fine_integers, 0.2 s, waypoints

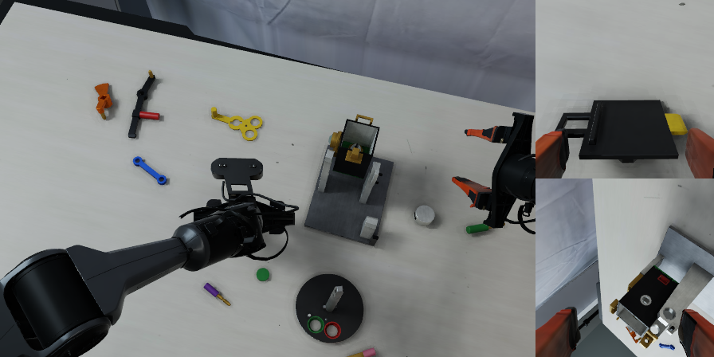R 492 -241 202, 51 58 -64, -76 -5 -65, 70. L 379 85 47, 43 10 -90, 22 -97 0, 79. Camera 68 -32 895, 41 10 -91, 25 -97 0
49185,-24111,20194,-18075,13646,-837,6953,37915,8550,4706,-29911,-3380,-7029,7877

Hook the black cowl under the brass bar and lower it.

49176,-24107,20213,-18081,13645,-822,6865,37915,8550,4706,-29911,-3380,-7029,3922
